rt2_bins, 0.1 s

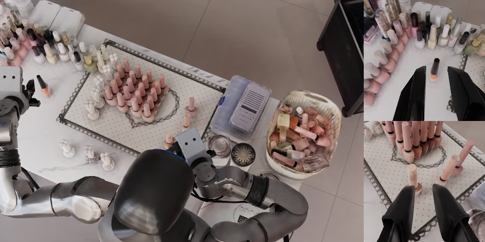R 226 43 119, 54 64 -54, 78 -63 3, 19. L 210 442 166, 78 27 -56, 33 -95 0, 22. Camera -163 -116 1320, 34 14 -93, 38 -93 0

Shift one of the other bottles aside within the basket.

0 133 119 129 120 123 137 199 128 128 128 128 128 128 184
